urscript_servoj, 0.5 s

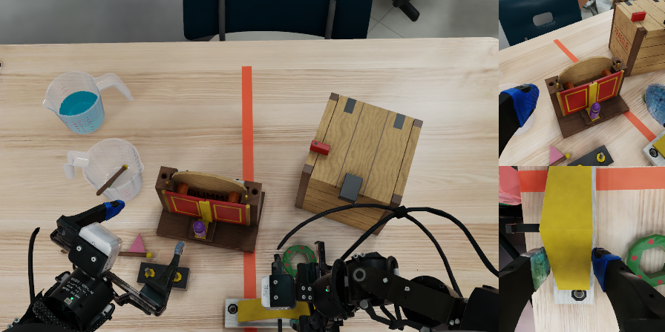R joints 19 45 -72 95 17 28 -32, 146 -69 39, -1 41 -91, 100 0 -1, 34. L joints 46 -31 -7 118 -16 -23 -6, 221 129 216, 81 -53 -27, -56 -83 -3, 92. Camera 1 2 865, 43 0 -90, 0 -100 0
servoj([0.3293, 0.7870, -1.2646, 1.6522, 0.3014, 0.4889, -0.5567]) # right
rq_move(161) # right
servoj([0.7975, -0.5391, -0.1245, 2.0586, -0.2844, -0.4002, -0.1108]) # left
rq_move(0) # left

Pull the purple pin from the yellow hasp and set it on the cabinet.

servoj([0.3374, 0.8619, -1.2440, 1.7535, 0.3545, 0.5001, -0.6003]) # right
rq_move(116) # right
servoj([0.6400, -0.3783, 0.0821, 1.8457, -0.1191, -0.2645, -0.0618]) # left
rq_move(150) # left
